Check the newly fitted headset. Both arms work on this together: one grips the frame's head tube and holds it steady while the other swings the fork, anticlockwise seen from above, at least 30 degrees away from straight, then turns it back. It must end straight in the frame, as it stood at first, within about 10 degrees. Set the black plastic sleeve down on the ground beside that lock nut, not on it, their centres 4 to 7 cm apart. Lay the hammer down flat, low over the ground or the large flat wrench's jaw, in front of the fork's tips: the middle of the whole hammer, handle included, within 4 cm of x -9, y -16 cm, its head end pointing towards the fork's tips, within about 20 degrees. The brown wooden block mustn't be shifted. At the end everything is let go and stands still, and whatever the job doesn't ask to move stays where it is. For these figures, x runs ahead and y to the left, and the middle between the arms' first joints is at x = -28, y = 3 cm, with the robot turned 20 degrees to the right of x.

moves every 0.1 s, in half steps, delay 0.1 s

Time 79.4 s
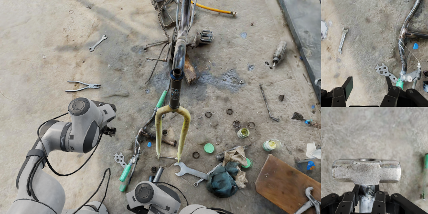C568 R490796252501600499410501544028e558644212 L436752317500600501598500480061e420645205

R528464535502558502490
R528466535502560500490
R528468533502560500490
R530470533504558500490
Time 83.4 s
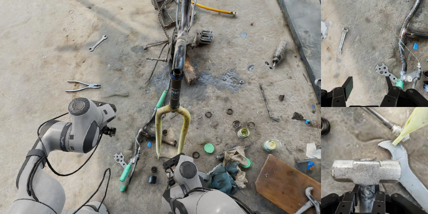C568 R526808270498600497588504548028e554646218 L436752317500600501598500480061e420645205

R502516518505500495490
R504512518506500497490
R504508518
R504506518
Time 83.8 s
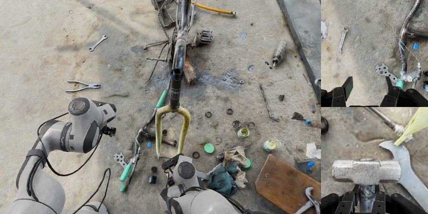C568 R526810270498600497587503549028e551647219 L436752317500600501598500480061e420645205

R504506516
R506506513
R503506510
R503504506
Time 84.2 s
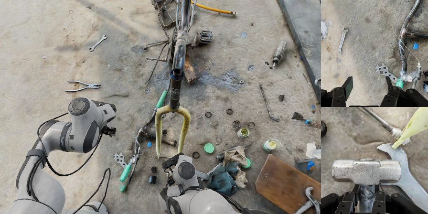C568 R526810271499600499587502548028e550647219 L436752317500600501598500480061e420645205

hold
hold
hold
hold
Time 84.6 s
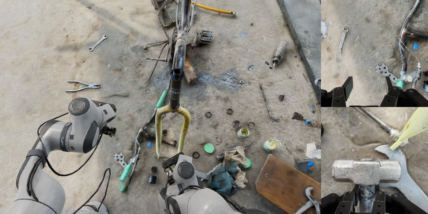C568 R527811272500600499587501548028e548648220 L436752317500600501598500480061e420645205

hold
R498502498
R498508498
R500512498
R502518500
R502518502
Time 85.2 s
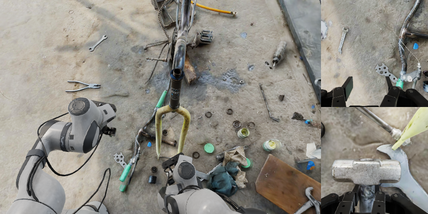C568 R526812271498600499588502548028e548648220 L436752317500600501598500480061e420645205

R502520502
R500500500500500500490
R500500500
hold
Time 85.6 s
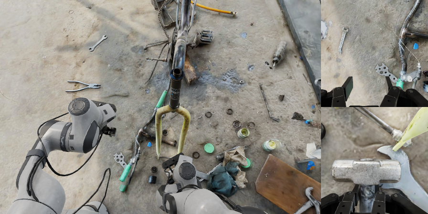C568 R526812272497600500588503548028e547648221 L436752317500600501598500480061e420645205

hold
R502500498500500500522
R502500498500500500522
R502500498500500500522
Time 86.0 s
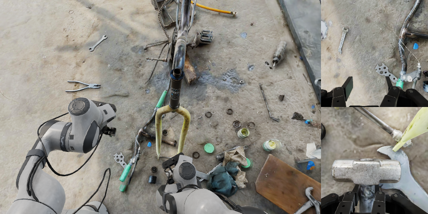C568 R525812272497600500588503548032e547648221 L436752317500600501598500480061e420645205

R503500494498500498513
R507498489
R505496487
R502470486
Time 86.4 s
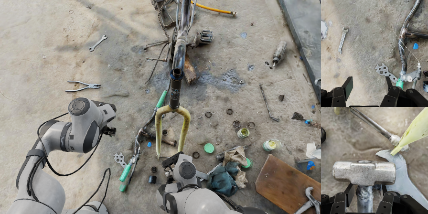C568 R525811274497600501587502549049e548648220 L436752317500600501598500480061e420645205

R502444482
R500402482e681466434
R498364480497504504500e722472401
R498336480497506506500e738486370
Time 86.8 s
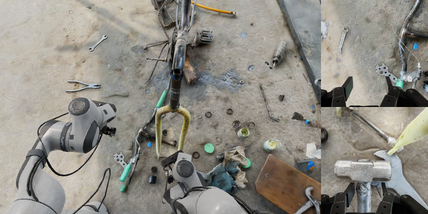C568 R526806274500600501586499550049e558646217 L436752317500600501598500480061e420645205

R504320485499506508500
R505322489501506508500
R507332489502504504500
R507386489
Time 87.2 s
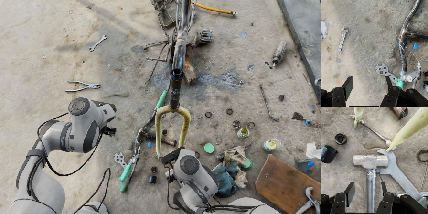C568 R525782273497600499587503549049e586645202 L436752317500600501598500480061e420645205

R509436491
R511476493501502494500
R513498494499502492500
R513506494499502492500
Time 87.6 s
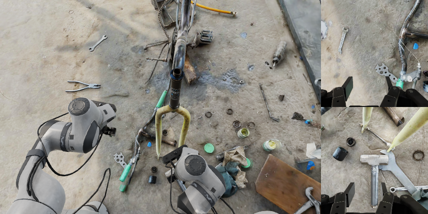C568 R524770273494600500587505549049e598648192 L436752317500600501598500480061e420645205

R512506497499502492500
R508504499
R504504502
hold
